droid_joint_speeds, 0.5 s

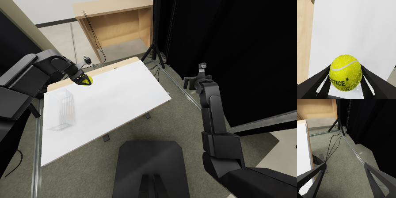R joints -8 9 0 -102 -3 1 53, 603 -253 131, 84 -5 -54, 1 -99 12, 99. L joints 39 -52 -33 73 59 -40 -80, 580 397 139, 16 -14 -98, -71 -70 -2, 58. Torso joints 100. Base. Camera 219 26 545, 50 0 -86, 0 -100 1

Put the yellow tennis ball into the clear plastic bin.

[0.00, 0.00, 0.00, 0.00, 0.00, 0.00, 0.00, 0.01, 0.00, -0.31, -0.22, 0.00, 0.08, -0.30, 0.20, 0.83, 0.000, 0.000, 0.000, -0.002]
